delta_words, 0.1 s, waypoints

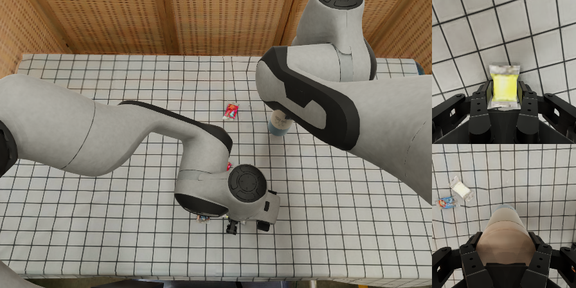R 185 662 370, 0 100 0, -5 0 -100, 60. L 55 841 126, 0 100 -1, -27 -1 -96, 38. Camera 863, 0 93 36, 100 0 0

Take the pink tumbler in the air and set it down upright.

R left 4 near 13 tipaway 0 close 40 L up 10 tipaway 0 open 40
